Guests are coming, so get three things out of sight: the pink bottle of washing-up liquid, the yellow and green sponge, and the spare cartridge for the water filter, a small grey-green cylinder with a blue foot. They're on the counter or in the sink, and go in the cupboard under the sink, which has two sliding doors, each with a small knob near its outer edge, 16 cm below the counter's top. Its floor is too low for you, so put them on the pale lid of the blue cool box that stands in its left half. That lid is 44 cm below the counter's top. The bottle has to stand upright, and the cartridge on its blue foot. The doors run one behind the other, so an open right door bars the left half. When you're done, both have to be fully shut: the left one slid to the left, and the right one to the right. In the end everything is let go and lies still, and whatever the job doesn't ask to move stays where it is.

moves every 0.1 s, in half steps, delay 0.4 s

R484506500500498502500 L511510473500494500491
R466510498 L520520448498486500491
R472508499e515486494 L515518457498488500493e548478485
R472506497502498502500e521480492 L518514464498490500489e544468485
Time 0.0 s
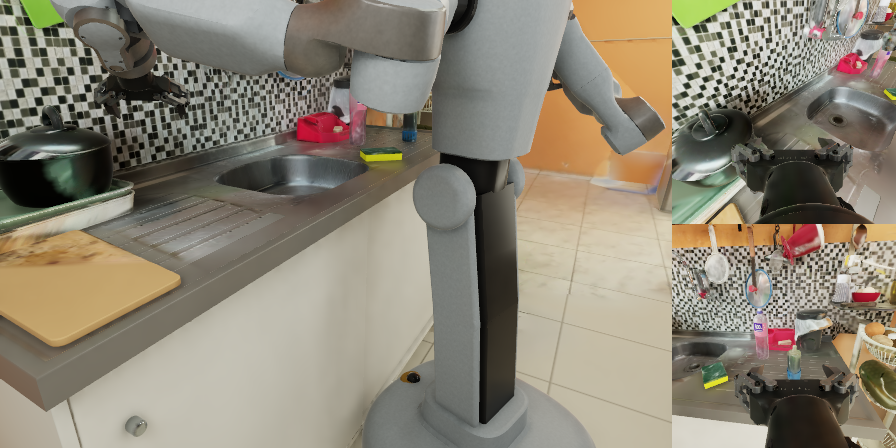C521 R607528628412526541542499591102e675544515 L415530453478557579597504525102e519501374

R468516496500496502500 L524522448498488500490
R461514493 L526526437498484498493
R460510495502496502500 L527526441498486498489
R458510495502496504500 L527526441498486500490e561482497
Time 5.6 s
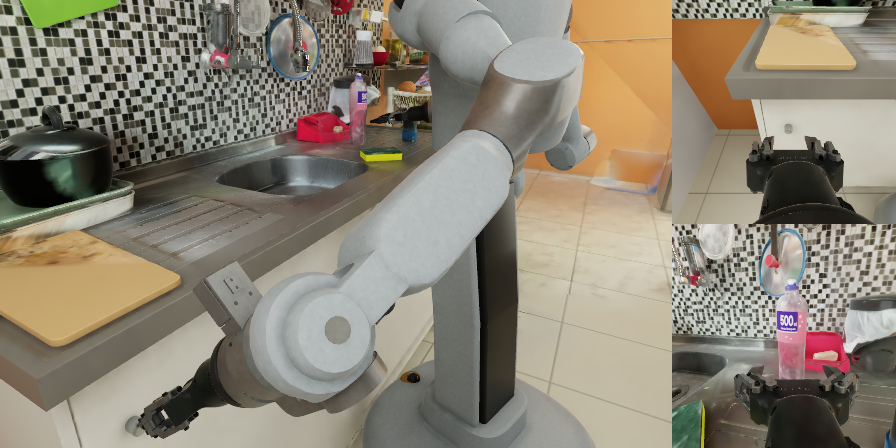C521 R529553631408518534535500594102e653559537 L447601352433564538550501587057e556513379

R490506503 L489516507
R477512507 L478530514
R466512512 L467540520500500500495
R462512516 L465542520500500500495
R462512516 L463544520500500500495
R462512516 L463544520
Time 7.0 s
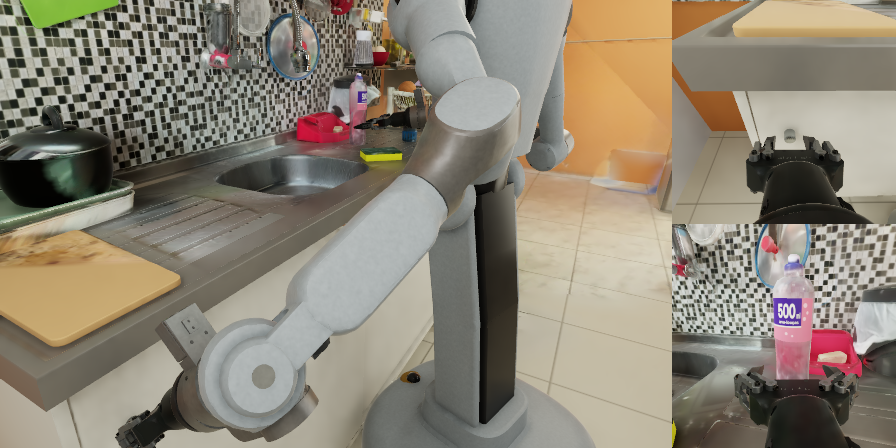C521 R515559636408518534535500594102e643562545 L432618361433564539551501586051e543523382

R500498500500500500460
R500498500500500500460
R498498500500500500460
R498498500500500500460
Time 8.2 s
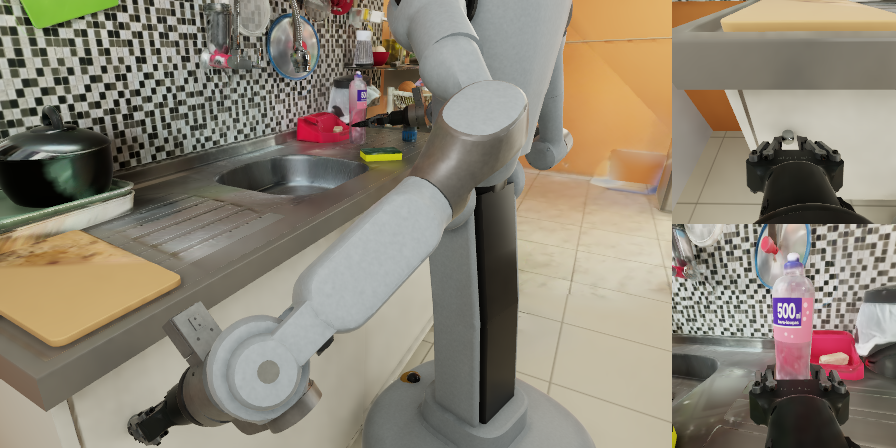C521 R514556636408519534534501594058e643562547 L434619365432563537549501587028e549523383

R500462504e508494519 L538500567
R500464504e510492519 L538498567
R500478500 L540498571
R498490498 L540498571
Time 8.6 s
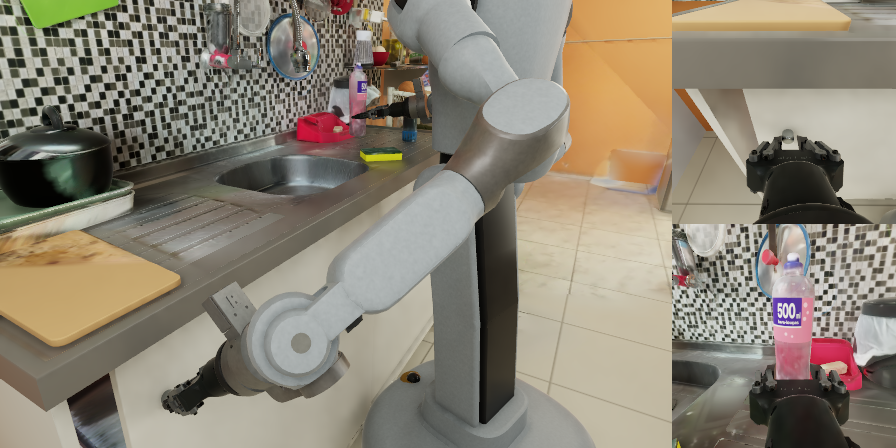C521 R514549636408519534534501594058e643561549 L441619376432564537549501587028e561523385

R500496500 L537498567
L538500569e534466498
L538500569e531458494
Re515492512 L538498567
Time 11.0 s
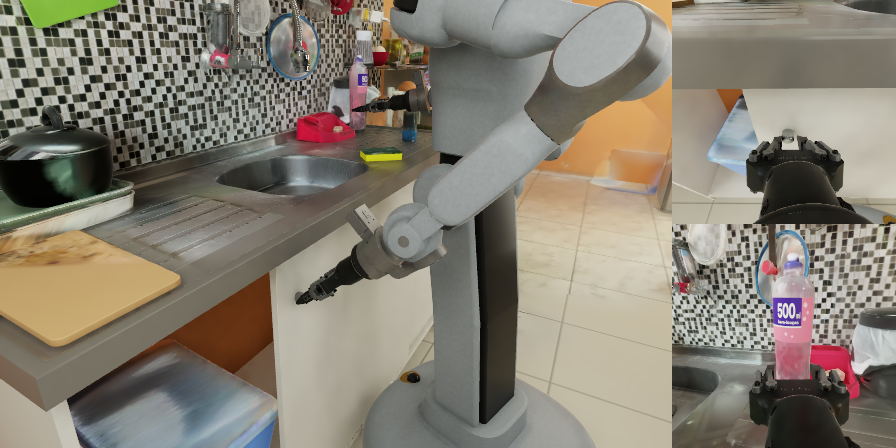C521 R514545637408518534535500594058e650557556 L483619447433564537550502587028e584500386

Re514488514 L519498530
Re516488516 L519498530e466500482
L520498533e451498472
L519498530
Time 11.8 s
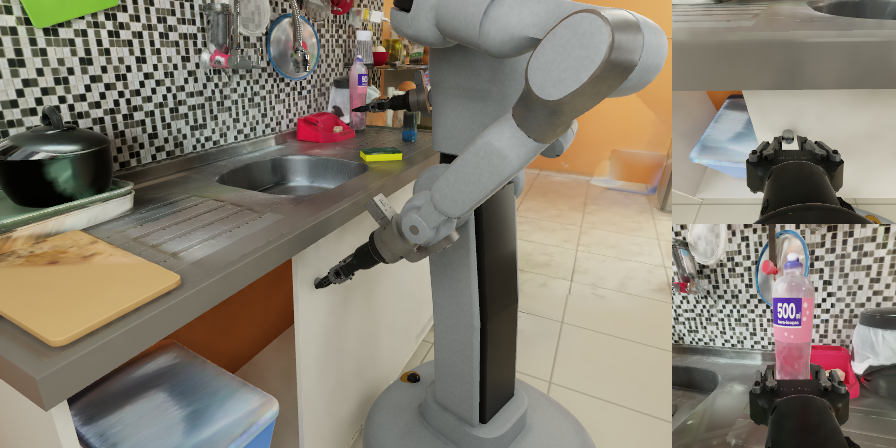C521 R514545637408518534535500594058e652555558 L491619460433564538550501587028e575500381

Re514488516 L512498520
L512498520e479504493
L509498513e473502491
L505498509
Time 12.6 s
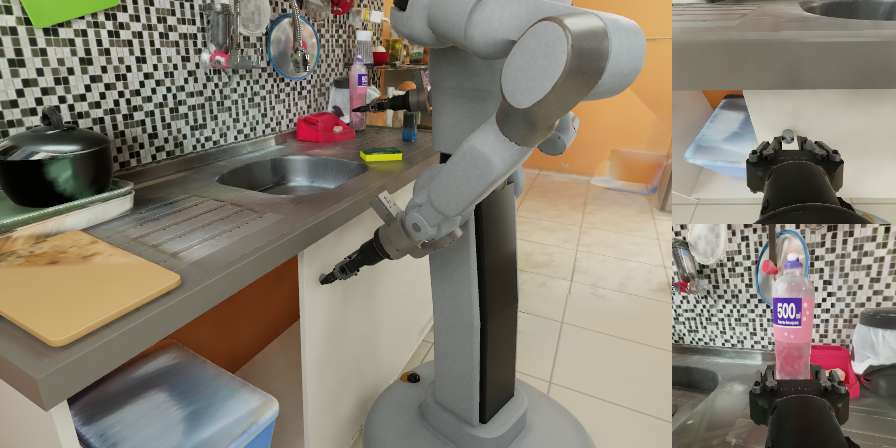C521 R514545637408518534535500594058e654554559 L493619463433564538550501586028e567501378

L503498506
L502500504
hold
hold
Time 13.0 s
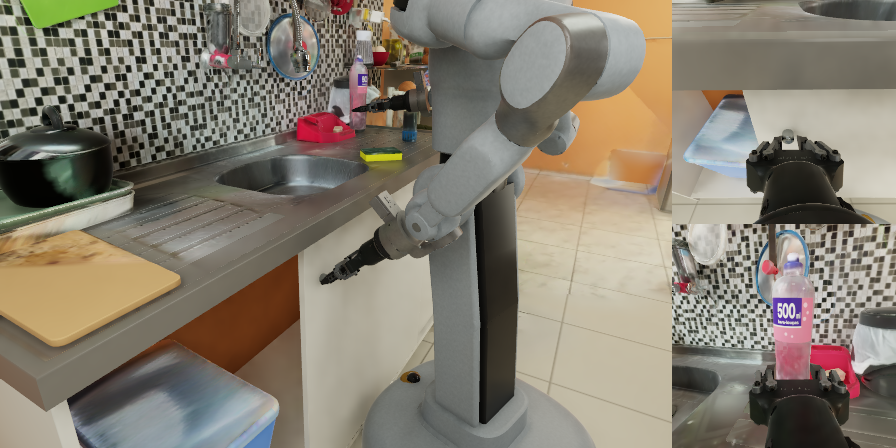C521 R514545637408518534535500594058e654554560 L493619464433564538550501586028e567501378

hold
L500500500500500500520
L500500500500500500520
R491500473502494500490 L514482482500500500515
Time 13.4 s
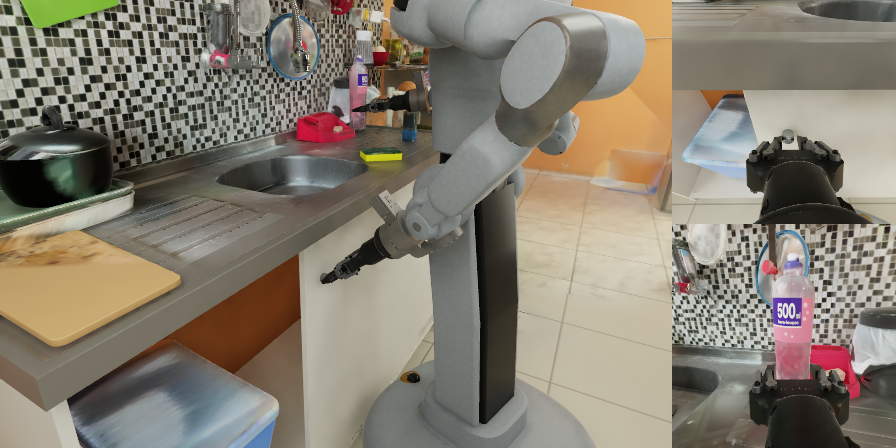C521 R514545637408518534535500594058e654554560 L493619464433564538550501586028e567501378

R484498444504488500490 L532464466
R479502425504484500490 L525464444502504500500e478420477
R481502425504484502490 L502470434506508499500e459422475
R482502429502484502490 L488480426504510500500
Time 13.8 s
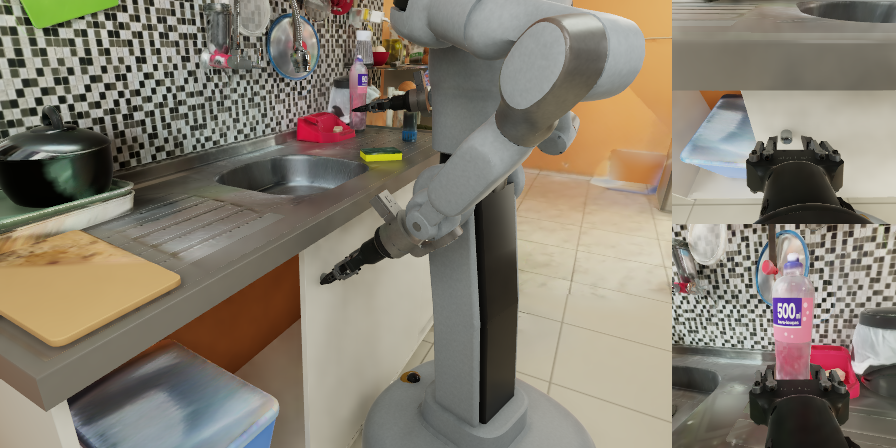C521 R514545636407517533534500594058e655554559 L494617464433563539551500586047e566497377

R482504429502484500490 L487486422502510500511
R482502429504484500490 L483486421504512500511
R481502425504484500490 L477486419504512500508
R488502450502490500490 L487494440500506500500e521476507
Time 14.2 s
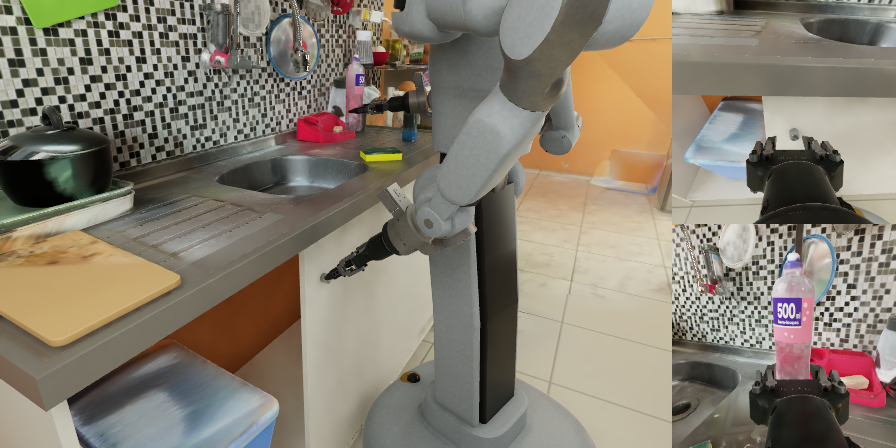C521 R510544621404515523523498597058e657553558 L496610454435561546555495584048e561485373

R488502450504490500490 L486488444500508502512e547482512
R485502438504486500490 L481476437504510504511
R481504423504482500490 L471472418503510506508
R487502452502490500490 L489486442500506504500e527492509
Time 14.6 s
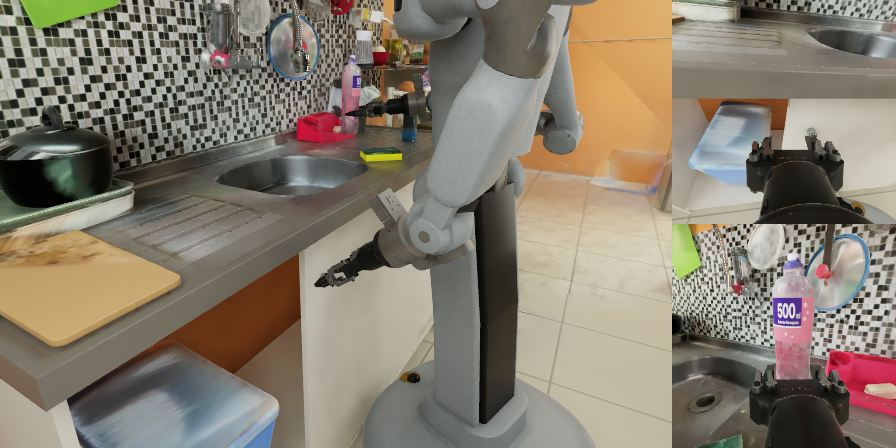C521 R506544609402514515514495599058e658553557 L493607442439559553561492579058e555475372

R488502450502490500490 L492478449497508506512e553494514
R485502438504486500490 L488456450503510508512
R481500423504482500490 L479448437503510512508
R487500452502490500490 L491472453499506506500e539498513
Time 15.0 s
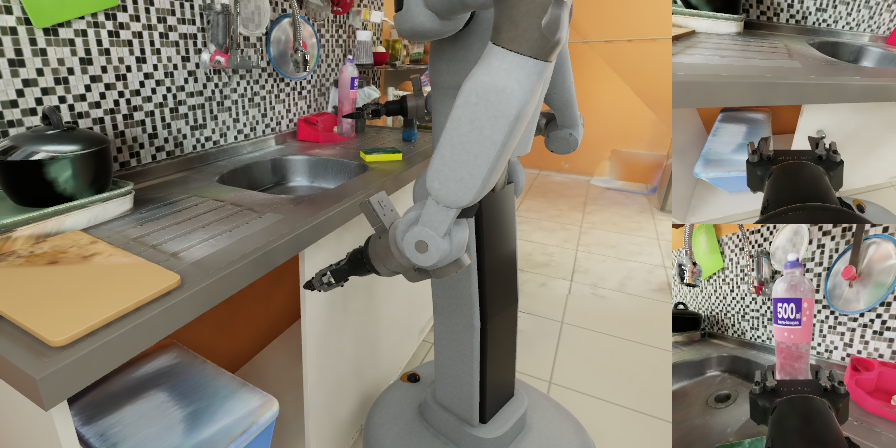C521 R503545598401513506505492600058e658553557 L489602432442555560567491574069e558471373

R487498452502490500490e491508493 L494466465499508508511e558504519
R483500440504486500490 L491442473500510514511
R479498423504482502490 L488432466500512516508
R485498452502490502490 L497458473499508508500e542504517
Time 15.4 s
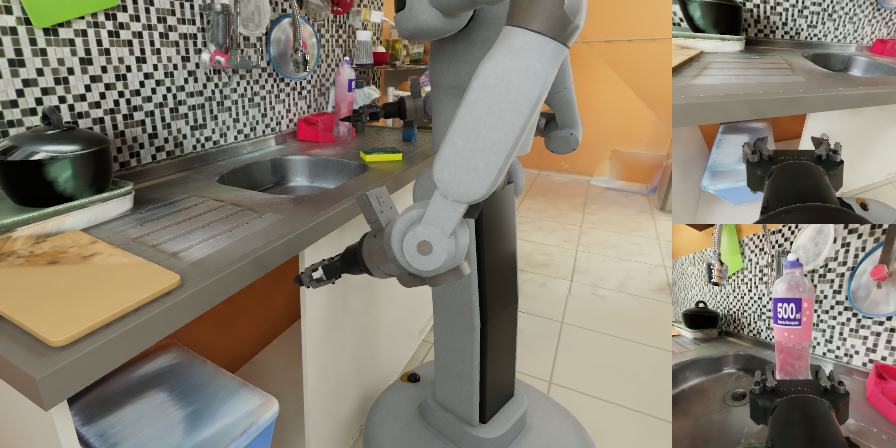C521 R501545586401513498497490599058e657553558 L488593425443550566573492568080e564468374

R487500452502490500490 L496458485499510508512e554516522
R483500440504486500490 L490438497502512514512
R479498423504482500490 L486426498504516517509
R486498450502490500490 L496456498501510508500e532512516
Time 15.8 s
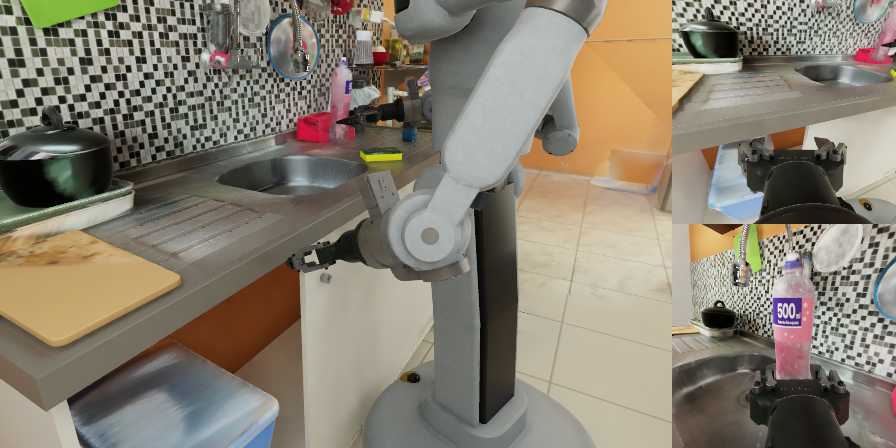C521 R497545575401513490488487598058e655554558 L487582421446544571579497562090e570467377

R488498450502490500490e483510492 L493462507499512506500e538528517
R483500440504486500490 L489448523505516511500
R479498423504482502490 L484434532505522513500
R487498454502490500490 L494462519501514506500e519526508
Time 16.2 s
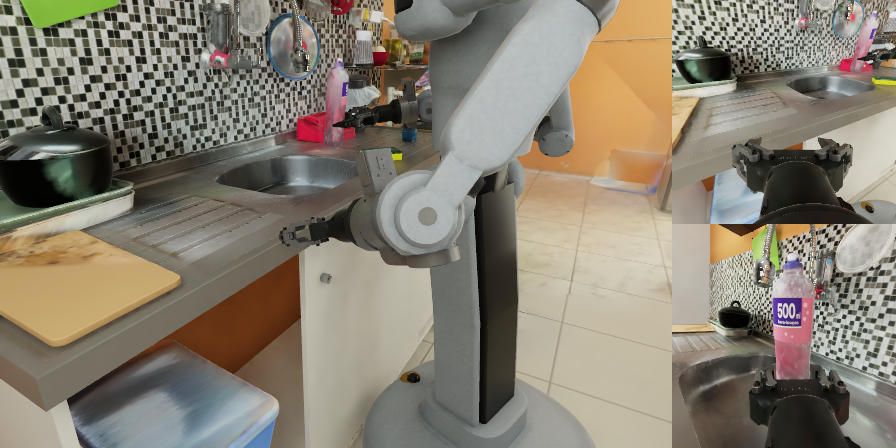C521 R494545564403513481479485597058e653555558 L485571422450538578584503554102e576468379

R487502454502490500490 L491466523501514506500e527542511
R483502440504486500490 L488458537505516509500
R479500423504484500490 L483446546505522509500
R485502454502490498490 L491468529502514504500e506534503
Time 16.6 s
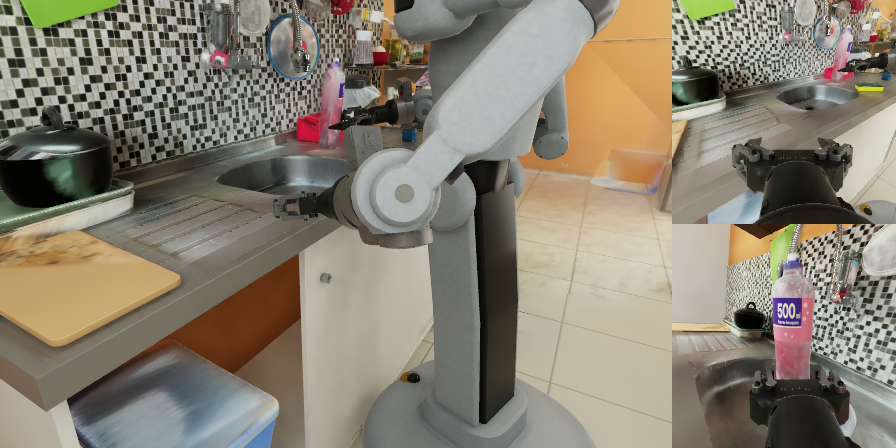C521 R491545553405513473471482594058e649557558 L484561427458533584590506542102e578471380

R487502454502490498490 L493472529502514504500e509546505
R482502444504488500490e467512492 L489462543505518507500
R479502425504484500490e459516489 L483452556505524507500
R485500452502490500490 L490470535502514504500
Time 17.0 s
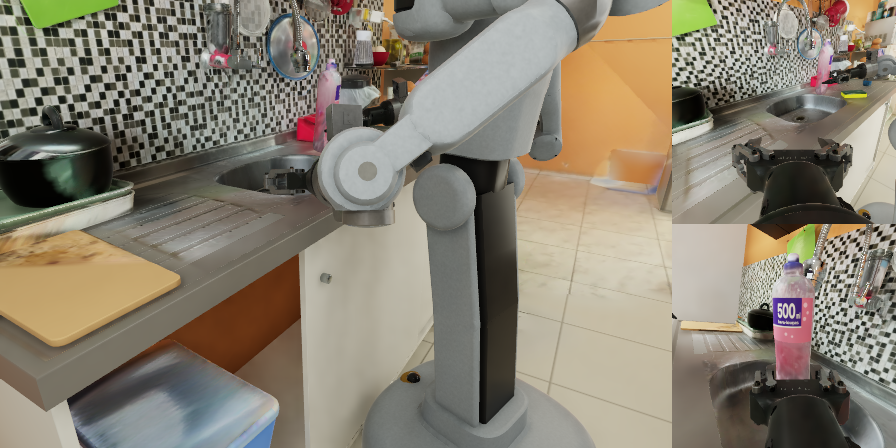C521 R488545541407514465463479591058e644558559 L482553435468529590595509531102e578476380

R485500454502490498490 L492470535502512504500e490520497
R483504442504486498490 L491464545504516502500e483524494
R478500427504484500490 L489452559505520507500
R485502454502490500490 L494468538502512504500
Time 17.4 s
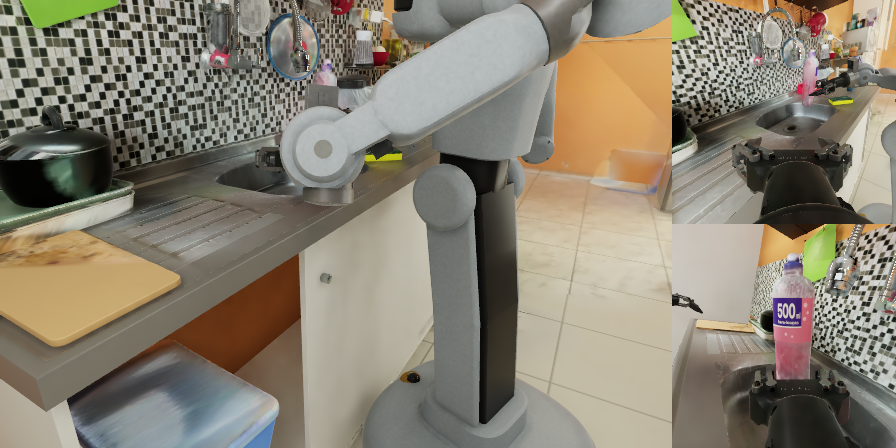C521 R485545530410514458456477587058e638560559 L480546444478525594597513519102e575482378

R485502452502490498490 L496468534502508504500
R481504441504486498490 L495458542504508504500
R478498427506484501490 L496448552504510504500
R485500454504490500490 L498466534502506502500e496506500
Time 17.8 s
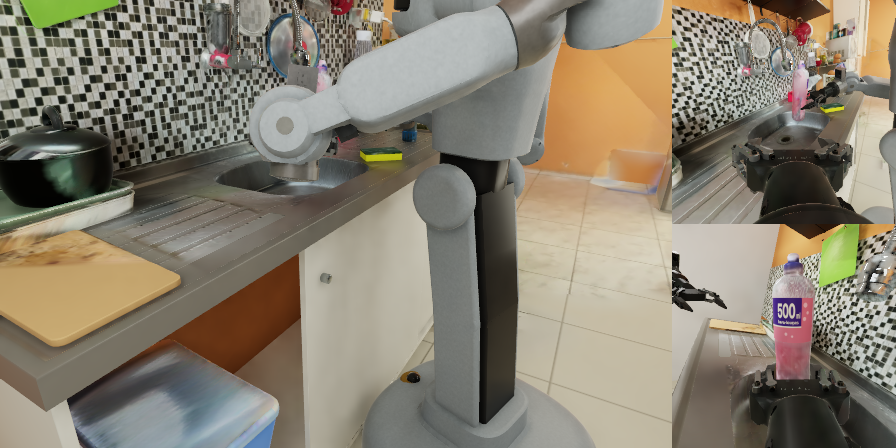C521 R482545519414516451449474582058e631561559 L479539454488522597599515508102e571484377

R486500450502490498490 L500476538500500502500e508510503
R479504439504486498490 L500476552502496504500
R478500431504484498490e443494520 L503472561
R485502456504490498490e461490526 L503482541
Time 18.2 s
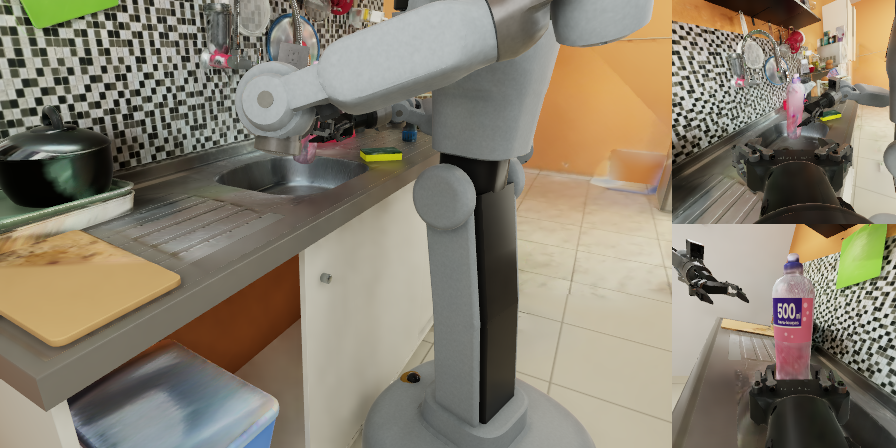C521 R479545508419518444442471576058e623562560 L479530462493519598598517503102e569484376

R488502466504492498490 L502492516
R488502464502494498490 Le508512503
R488500464502494500490 L496502498e507512505
R489502471502494500490e472490519 L496500498
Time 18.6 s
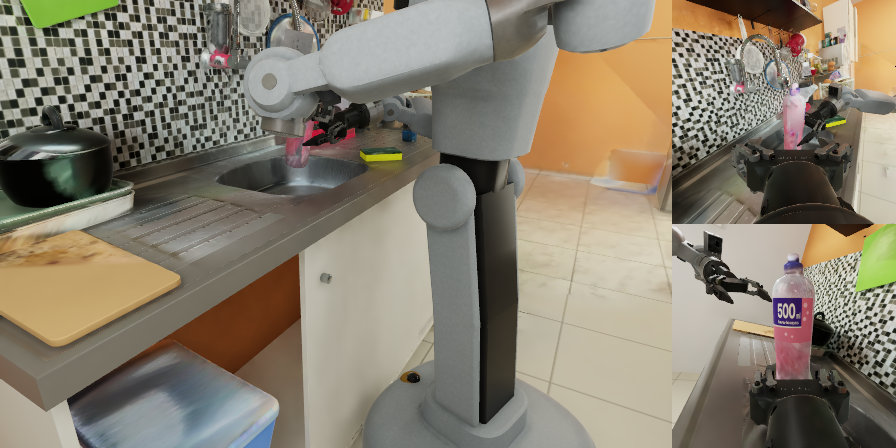C521 R475545498424520438435470570058e615562561 L479526472492518598598519505102e569486376

R491502477502494500490e473486527 L498502496
R494502483 L498502496
R495504487502498498490 L498502498
R493500487
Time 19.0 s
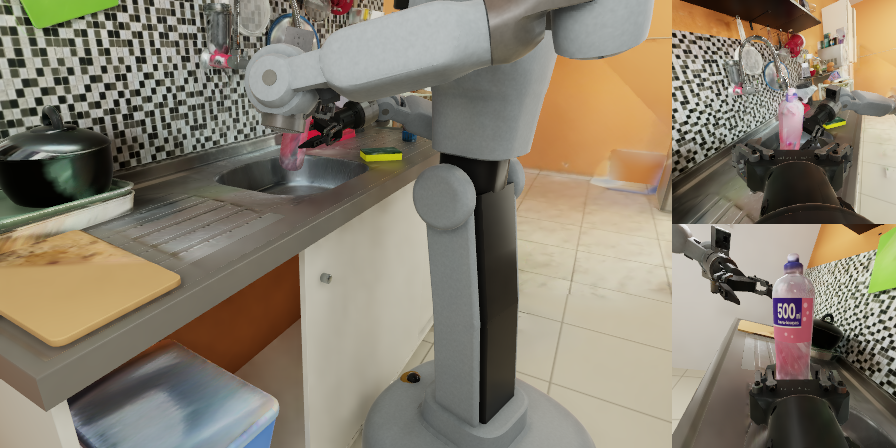C521 R473545491427521435432469567058e610561563 L479526472492518598598519505102e570487376

R493500489502498500490e484488520
R495502487e483486526
R497504492502496498490
R499504492
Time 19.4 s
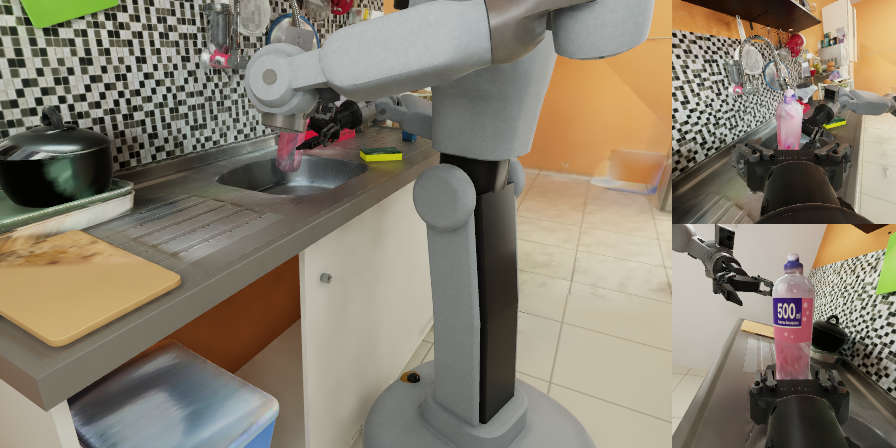C521 R472545489428522434431468565058e606559566 L479526472492518598598519505102e570487376

R496502496
R498502496
hold
hold
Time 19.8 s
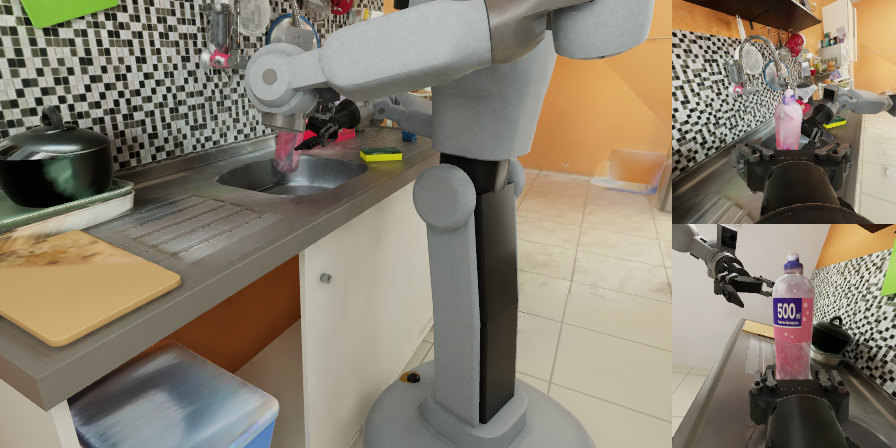C521 R472545487429522433430468563058e604557569 L479526472491519598598519505102e570487376

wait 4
L498502518500500502500
L498506538
L501504557
L501502557
L503502547e488526499
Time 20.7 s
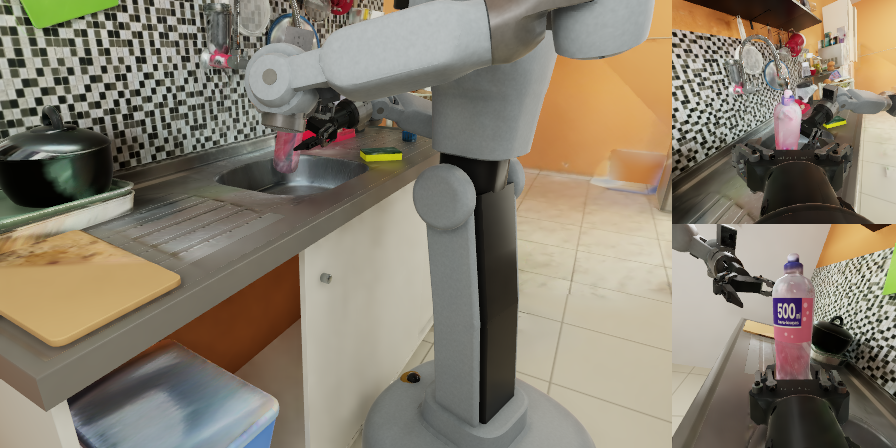C521 R472545486429523433430468563058e603557569 L478527472490519598598519506102e569487376

L504502537e492524501
L502500532
L503500527
L503498523
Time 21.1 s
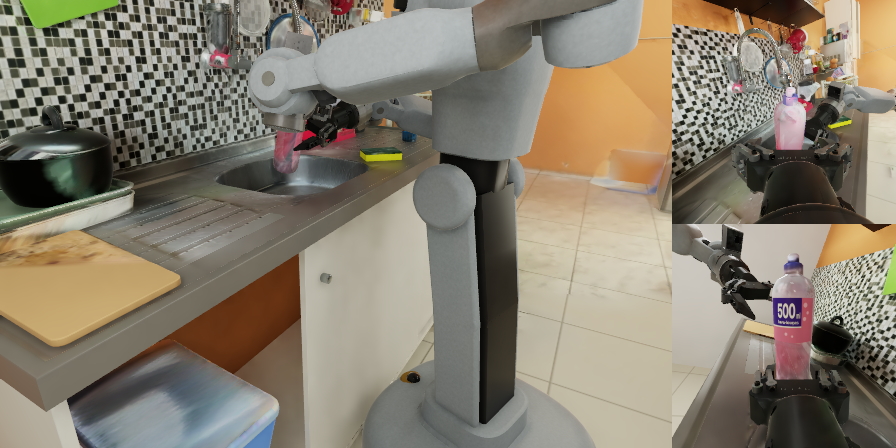C521 R472545486429523433429468563058e603557569 L477528482490520598598520506102e566490375

L502498518
L504498517
L502500516
L502500518
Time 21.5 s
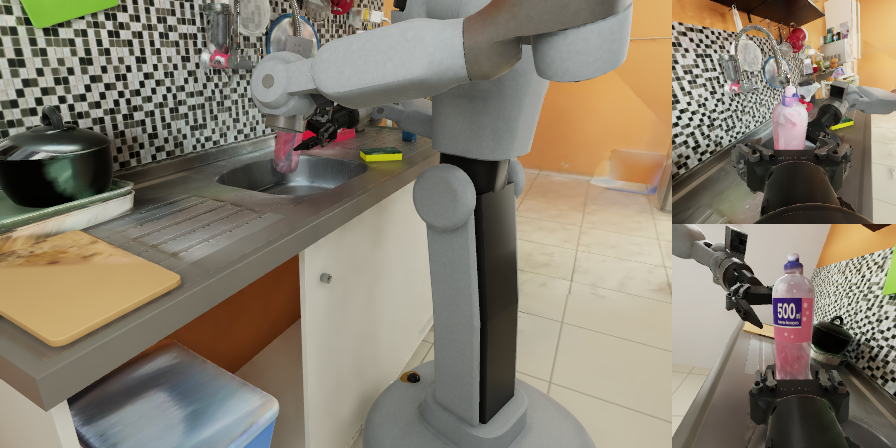C521 R472545486429523433429468563058e603557569 L477529486490519598598520506102e564493375

L502498518
L505498513502500500460
L505496507502500500460
L504496504502500500460
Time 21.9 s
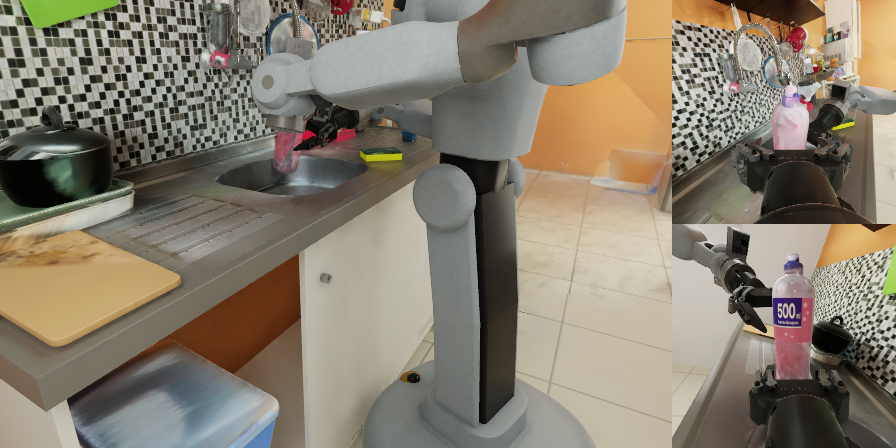C521 R472545486429523433429468563058e603557569 L476530489490519598598520506102e563493375

L504496504502502502460
L504496504502502502460
L504496504502502500460
L504496504500502500460
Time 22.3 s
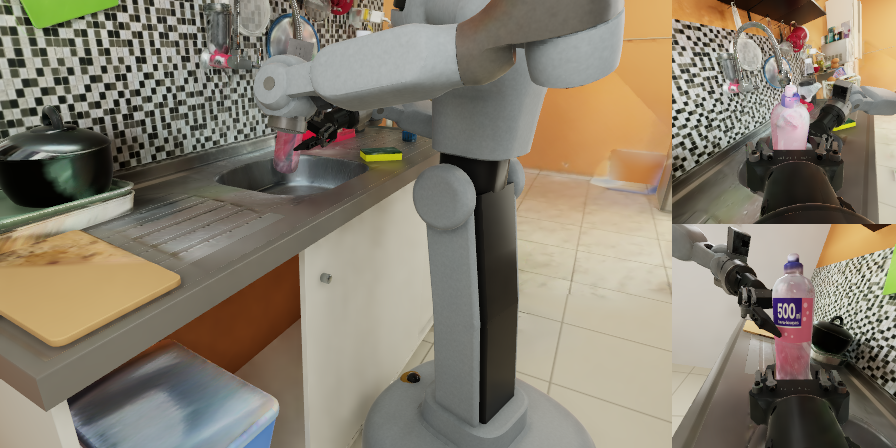C521 R472545486429523433429468563058e603557569 L477530490490519598598519506061e563494375

L504496504500502500460
L504498502
L504498502
L504498502
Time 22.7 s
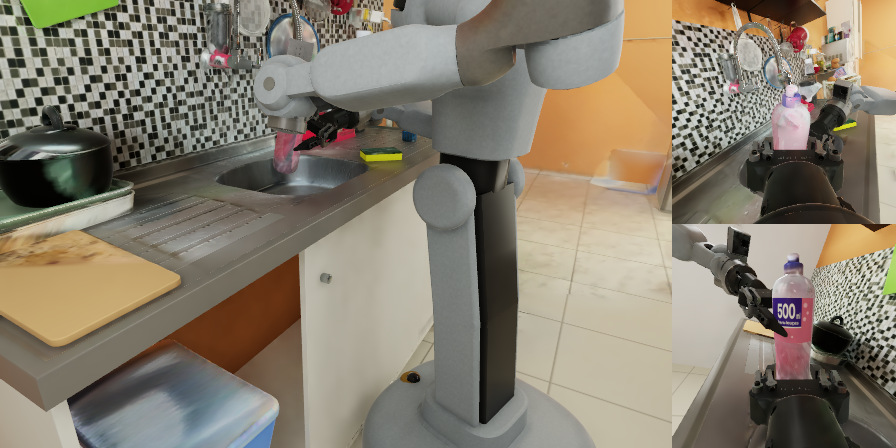C521 R471545486429523433430468563058e603557569 L476530490490519598598520506057e563494375

L504498502
L504498502
L504498502
L504498502
L504498502
R500500500500500500532 L504498502
R500500500500500500532 L504498502
R500500500500500500528
R500502500500500500510 L494502497
L494502497
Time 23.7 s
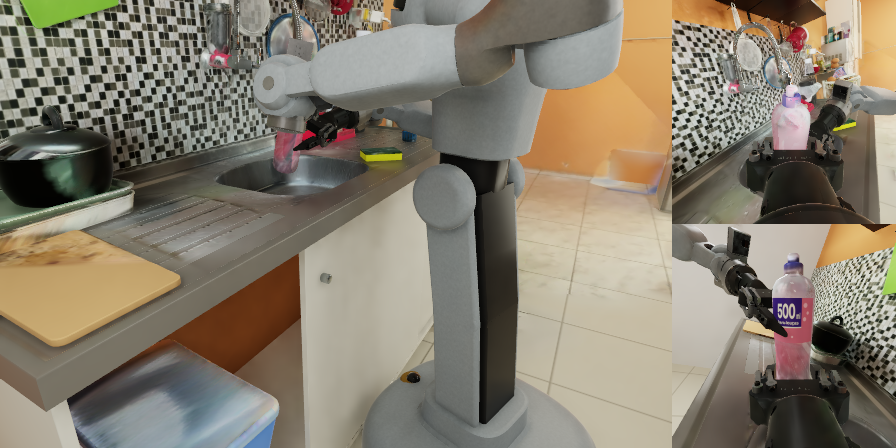C521 R472545486429523433429468563060e603557569 L477529490490519598598520506057e563494375

L494502497
L496502498
hold
R522494523
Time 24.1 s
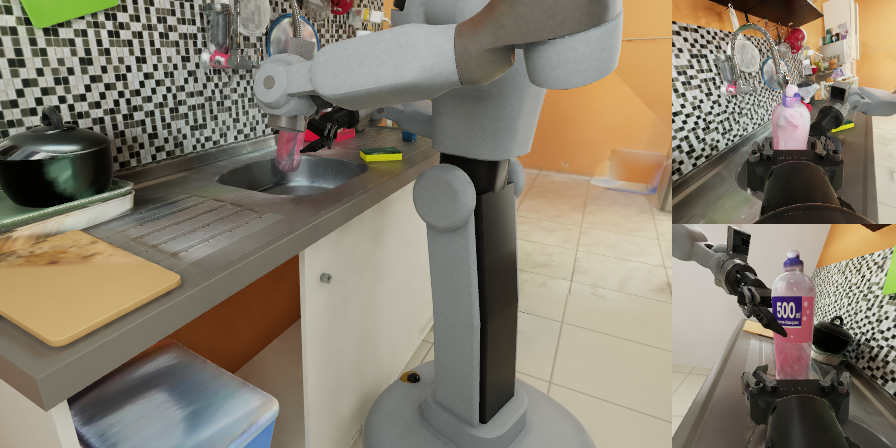C521 R472545486430523433429468563088e603557569 L477529491491519598598520505057e563494375

R541488543
R530488536
R530488536500504502500
R541488545
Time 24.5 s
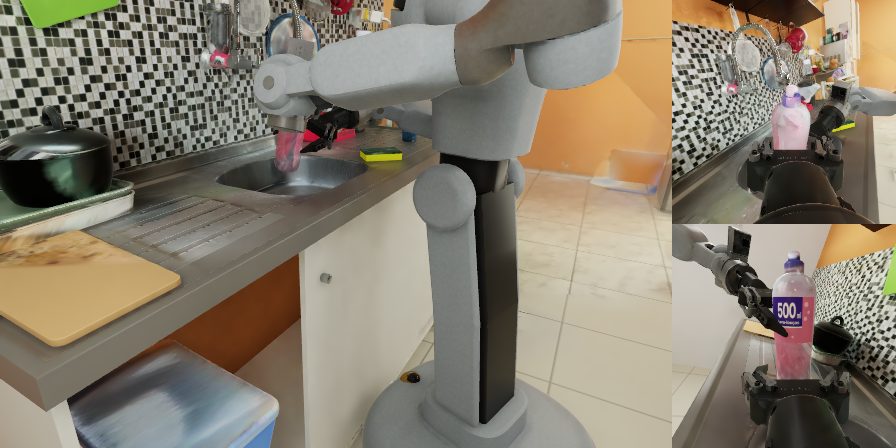C521 R473545487430523432429468563088e605557570 L477529490491519598598520505057e563494375

R547490560498506500500e565484532
R543490561498508498500 L494500481498496498490
R543492563500508498500 L488500462498492498490
R543492565498508500500 L485502452496490498490
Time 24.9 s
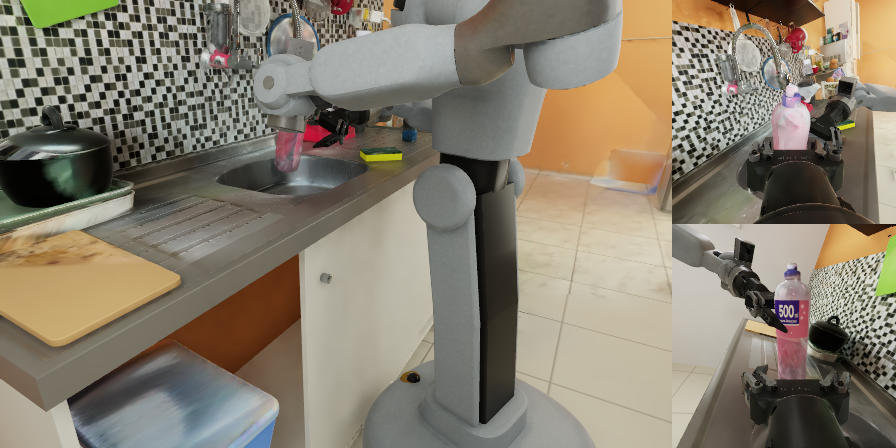C521 R480543496429522434430468564088e614556574 L477529490491519598598520505057e563494375

R529494544498506500500e550494500 L492502469498494498490
R524498537500506498500e541496495 L489500458496494498490
R526494537498506500500 L487498440496490496490
R529496546498508500500 L480502427495486495490
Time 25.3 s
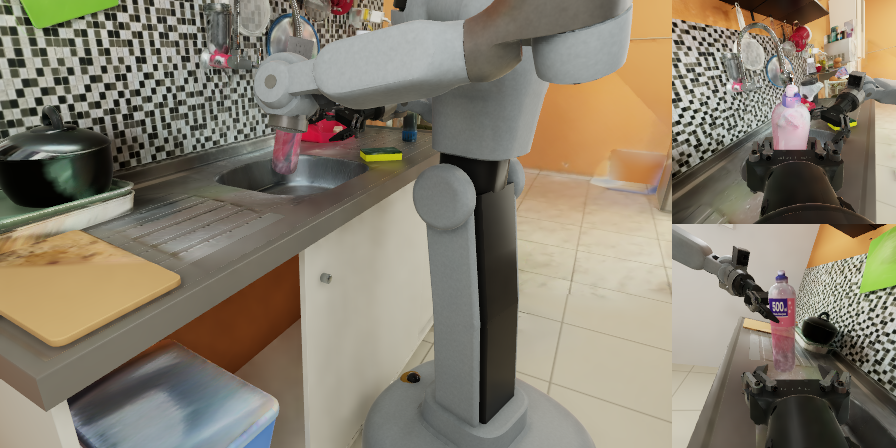C521 R489542508426522437433470568088e626553578 L475529484487520597598519510057e566492376

R529498544498506498500 L482502427495486495490
R529496544498506498500 L482500427495486495490
R527496543500506500500 L483500425495486495490e529498513
R519496528 L490500450496492498490e519508510
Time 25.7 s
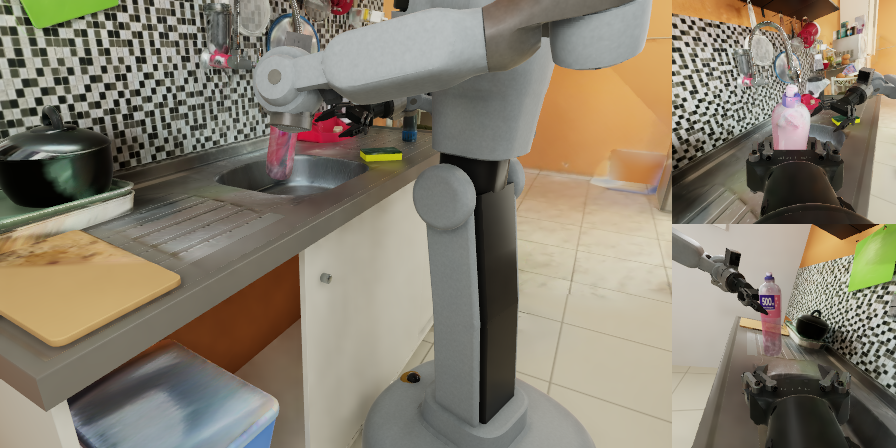C521 R494542516423522440436472572088e636551579 L473530474481523595598516515057e571489377

R519496528500504500500 L489498452496492500490
R524494535498506500500 L489498440496490498490
R529498544498508498500 L487500424495486495490
R519498528 L492500449496490498490
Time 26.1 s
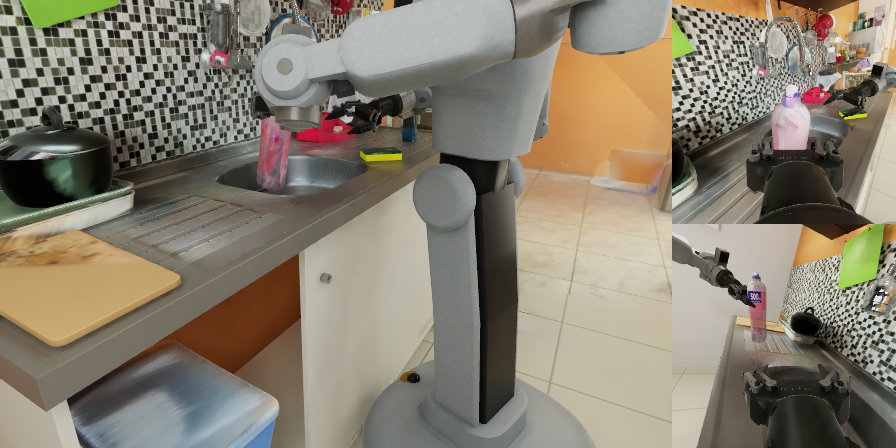C521 R499542523421522443438473574088e644547580 L470530460474527593596514523057e577486379

R519496528e527492491 L494500449496492498490
R524494535500504500500e533488490 L493498439496490496490
R527496545498508500500 L489500422494486497490
R519496528 L494500449496492498490e509502505
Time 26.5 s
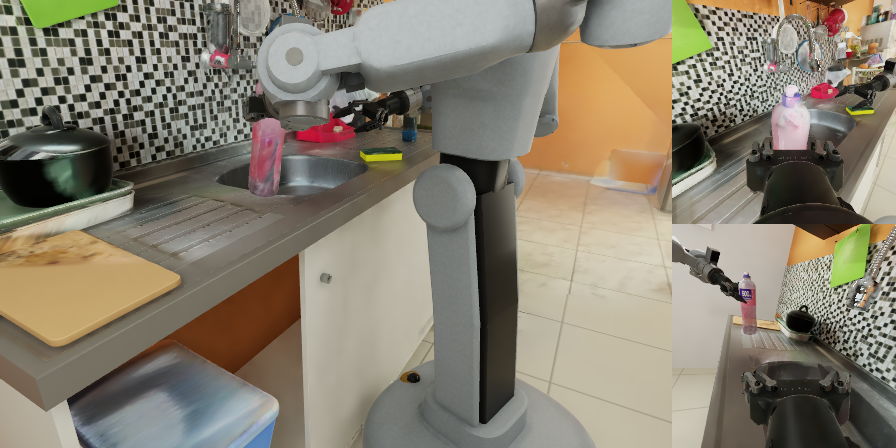C521 R503542530419523445441475577088e651544580 L468530449468530590595513530057e580484381

R519496528500504498500 L496500449496492498490e509504505
R524494533500504500500 L497500439494490497490
R529496542500506500500 L495502423494488497490
R521498527 L498500449496492500490
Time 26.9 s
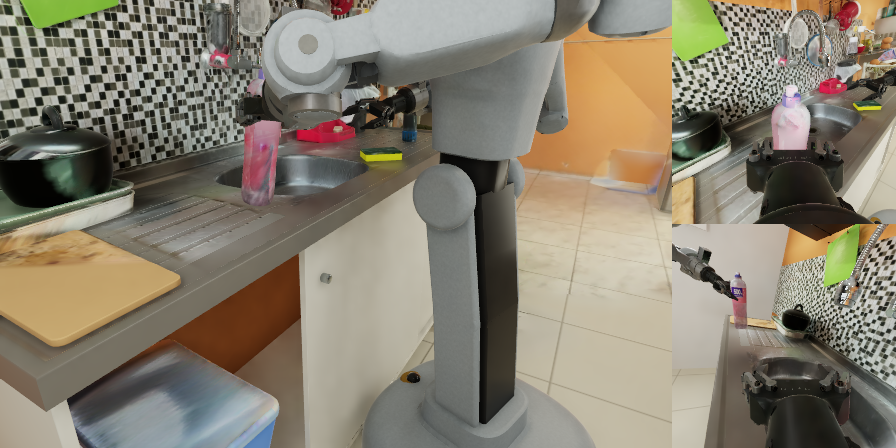C521 R508541536418522448443476579088e658541579 L467530437463534586593511535057e582482382

R521496529500504498500 L498500447496492500490
R524494533498504500500 L501502438496490498490
R529496542500506500500 L499504421494488497490
R521500529 L500502448496492500490
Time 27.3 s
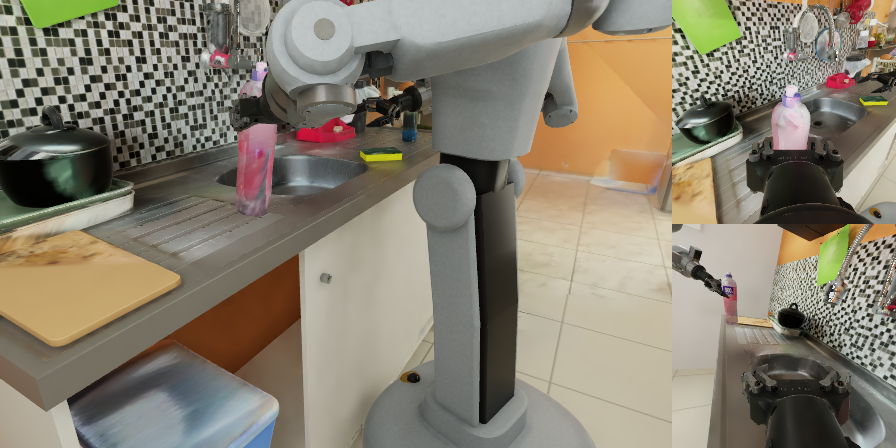C521 R512541543416522450446477581088e664536579 L466530425458537583591511541057e583481383

R521498529500504498500e521486492 L502504448496492502490
R526494533e527480491 L507508438496490500490
R529494542500504498500 L507512424496488500490
R519500530 L504508450498492500490
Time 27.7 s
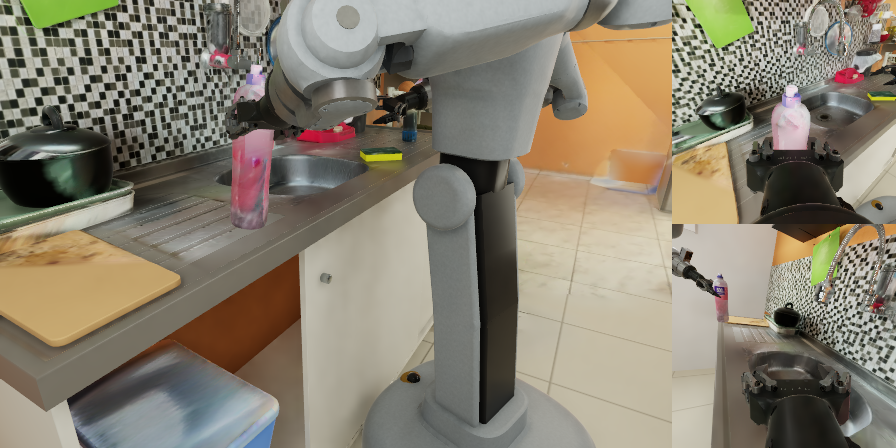C521 R517540549415522452448478582088e670531579 L466531413453540579588512546056e584480384

R521500529500504500500 L504514452498492500490
R528496534498504500500 L506524444498490500490
R531500544498506498500 L508530430498488502490
R521500529 L507518455498492502490
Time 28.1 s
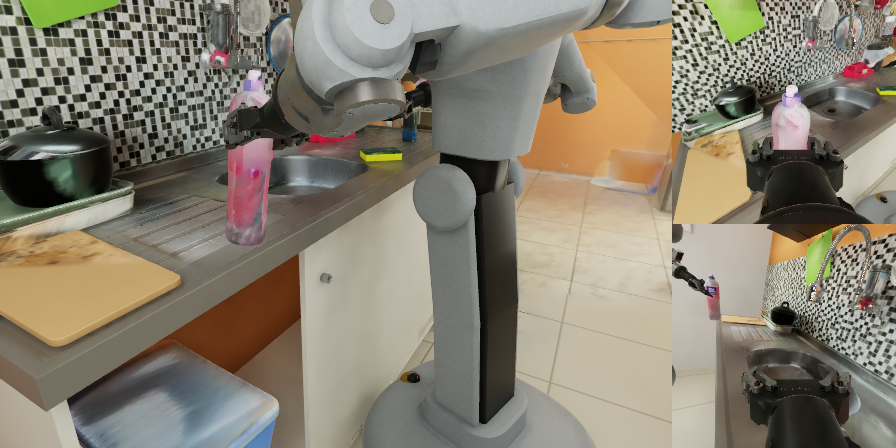C521 R521539555414523454450479584088e675526578 L468533401448542575585513552056e585480384

R521500527 L505530460500490500490
R526496533500502498500 L503544458500490502490e494506497
R531498544500506498500 L506556448502488502490e493508495
R521498527e517482492 L504534466502492500490
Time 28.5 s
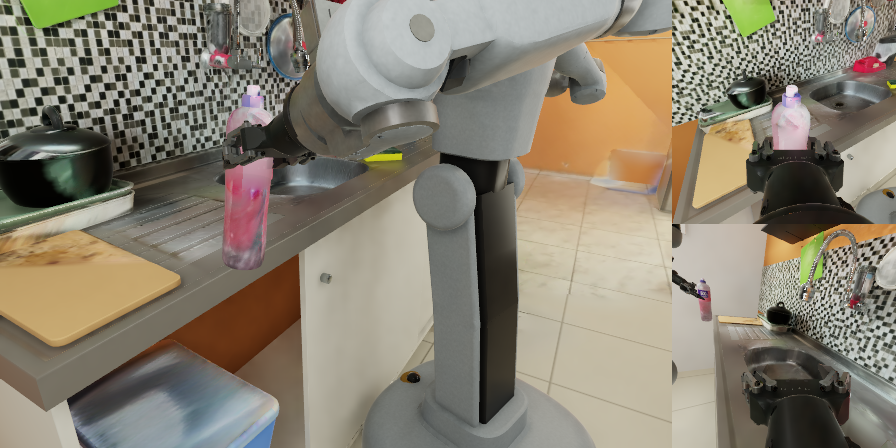C521 R526538561413522456452480586088e680520578 L469538391443543570581514557056e585482384

R521500527e513486489 L499540474502492500490
R526496533498502498500 L495554477504490502490
R531498544498504498500 L497570475506488503490e489524495
R521500529 L498544484502492500490e489502493
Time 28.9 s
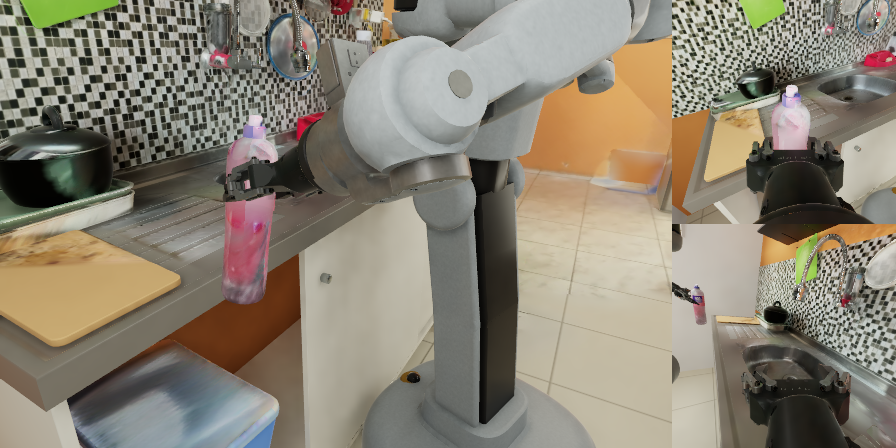C521 R531538567412522458454481587088e684513578 L470546383438542567577514562056e584484384

R521500529500504498500 L497546488502494500490
R528496534 L493558489504492502490
R534498540500504498500 L491574491508490501490
R521500529e510500483 L493546493504494500490e487514494
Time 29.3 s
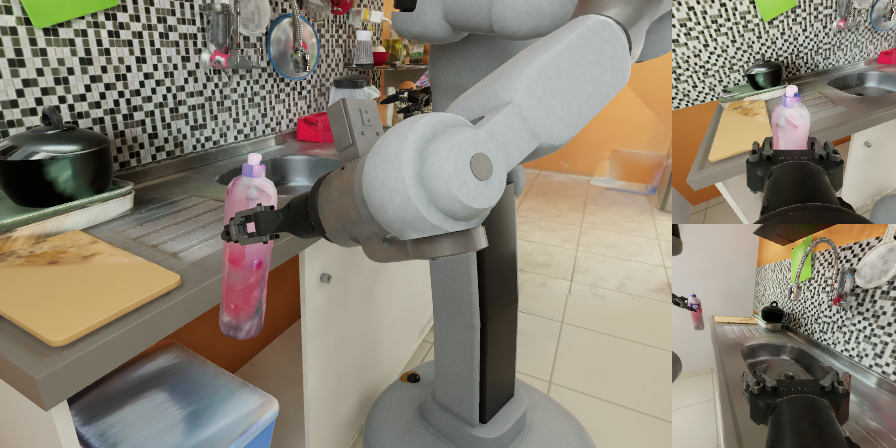C521 R536537573411522459455482588088e687509576 L469557379434540563572513568056e583490383

R519498528500504498500e508508483 L491546495502494500490e485514494
R526496535498504500500 L490560497504492500490
R531496544 L488574503506490503490
R521498531 L490548501504494502490
